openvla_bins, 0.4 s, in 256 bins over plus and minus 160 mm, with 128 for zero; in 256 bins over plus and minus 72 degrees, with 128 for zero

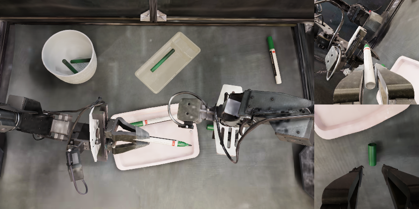R 157 54 662, -1 25 97, 16 -96 24, 25. L -28 75 578, 98 17 -3, -11 75 65, 13. Camera 703, 1 -25 -97

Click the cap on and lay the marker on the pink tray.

122 131 150 128 127 125 103 128 128 128 128 128 128 0
